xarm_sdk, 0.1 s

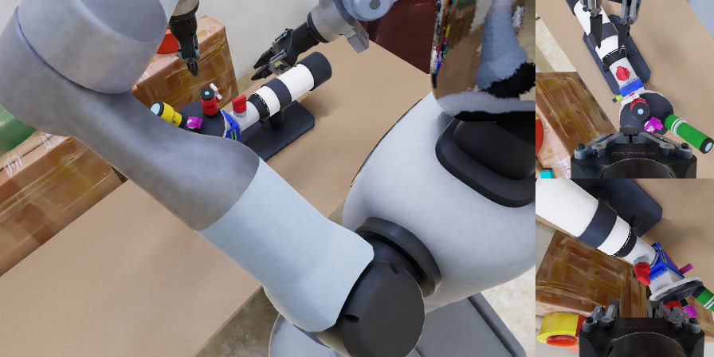R 483 -122 722, 54 45 -71, -60 80 6, 37. L 526 10 783, 9 -9 -99, -82 56 -12, 0. Camera -15 357 1415, 36 -37 -86, -72 -70 0
right.set_servo_cartesian([483.3, -121.9, 722.3, 175.5, 44.6, -146.2])
right.set_gripper_position(308)
left.set_servo_cartesian([525.8, 9.7, 783.3, -173.0, -1.4, -124.8])
left.set_gripper_position(0)

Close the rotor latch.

right.set_servo_cartesian([485.2, -128.6, 721.5, 175.5, 44.6, -147.2])
right.set_gripper_position(306)
left.set_servo_cartesian([525.3, 4.3, 779.6, -174.0, -1.6, -123.3])
